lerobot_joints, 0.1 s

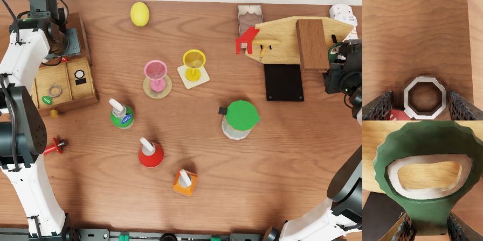R joints -30 111 70 -3 -37 -27, 476 -414 121, 80 22 -56, 24 -97 -4, 33. L joints 5 129 105 -43 -2 -7, 531 317 74, 40 10 -91, 23 -97 0, 53. Camera 47 -26 869, 32 1 -95, 3 -100 0
{"right_j1.pos": -30.0, "right_j2.pos": 111.1, "right_j3.pos": 69.9, "right_j4.pos": -2.7, "right_j5.pos": -36.8, "right_j6.pos": -26.8, "right_grip.pos": 34, "left_j1.pos": 5.1, "left_j2.pos": 129.1, "left_j3.pos": 105.5, "left_j4.pos": -42.6, "left_j5.pos": -2.1, "left_j6.pos": -6.7, "left_grip.pos": 56}

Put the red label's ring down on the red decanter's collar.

{"right_j1.pos": -30.0, "right_j2.pos": 111.1, "right_j3.pos": 69.9, "right_j4.pos": -2.6, "right_j5.pos": -36.8, "right_j6.pos": -26.8, "right_grip.pos": 0, "left_j1.pos": 5.1, "left_j2.pos": 129.1, "left_j3.pos": 105.4, "left_j4.pos": -42.5, "left_j5.pos": -2.1, "left_j6.pos": -6.7, "left_grip.pos": 51}
